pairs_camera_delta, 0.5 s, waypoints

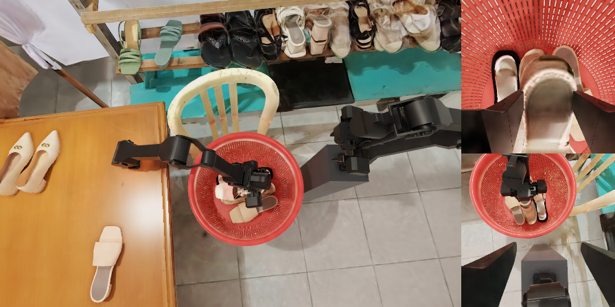R 306 -20 748, -40 23 89, 4 -96 27, 71. L 113 141 1079, 42 27 87, 6 94 -32, 44. Camera 921, -1 -27 -96

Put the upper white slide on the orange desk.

R: position x=-2 y=-1 z=+1 rotation rx=+0.1 ry=+0.8 rz=-0.2 grip=+1 | L: position x=-83 y=+152 z=-250 rotation rx=+5.4 ry=+17.3 rz=+36.2 grip=-44
